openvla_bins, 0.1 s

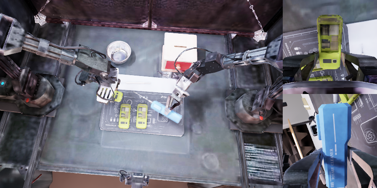R 107 71 800, -58 79 20, 33 1 94, 35. L -118 3 850, -2 37 93, 25 -90 37, 46. Camera 865, 2 -37 -93

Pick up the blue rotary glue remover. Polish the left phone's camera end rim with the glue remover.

128 128 128 129 128 127 0 124 139 126 128 144 168 5
